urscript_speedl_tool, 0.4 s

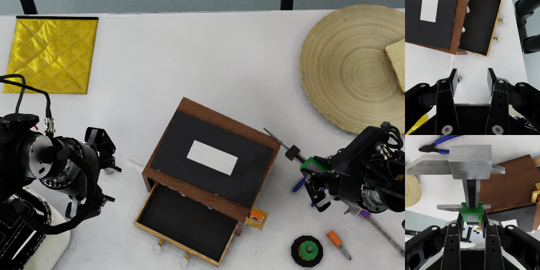R 189 998 291, -44 79 43, -73 -3 -69, 28. L -147 945 250, 28 96 7, -21 13 -97, 45. Camera 1175, 0 94 33, 100 0 0

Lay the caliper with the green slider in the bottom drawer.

speedl(in_tool([-0.089, 0.109, 0.043, -0.19, 0.11, -0.24]), a=5) # right
rq_move(254) # right
speedl(in_tool([-0.004, 0.004, 0.002, -0.01, 0.00, -0.02]), a=5) # left
rq_move(122) # left
